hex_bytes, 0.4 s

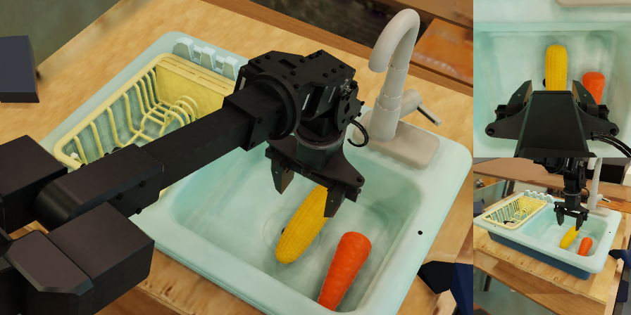R 73 491 355, 1 100 4, 83 1 -55, 49. Camera 556, 0 78 63, 100 0 0

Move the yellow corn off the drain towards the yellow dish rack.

7E781C9B18017F5803261
